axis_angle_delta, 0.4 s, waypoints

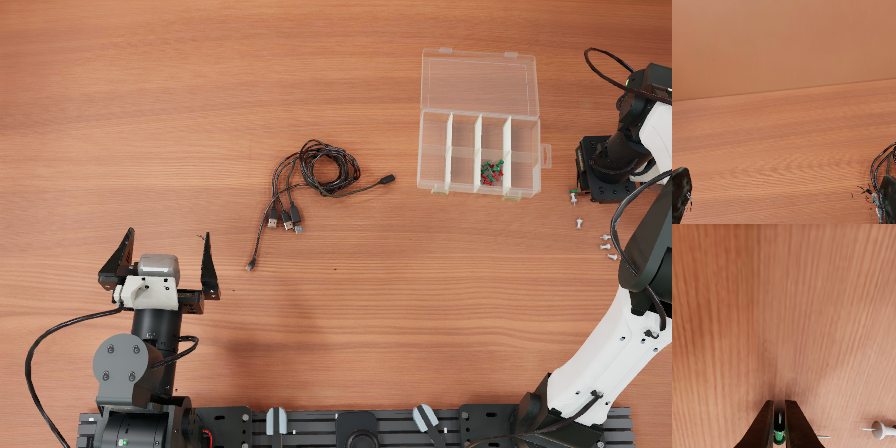R 366 -381 14, -2 1 -100, -100 -2 2, 7. L 244 240 173, 100 -3 -9, -4 -99 -13, 93. Camera 43 19 881, 30 1 -96, -1 -100 -1

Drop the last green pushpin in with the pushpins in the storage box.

right position: 2.1 -0.8 4.5; rotation: -0.03 0.07 -1.00 0.7; gripper: 0.0
left position: 0.0 0.0 0.0
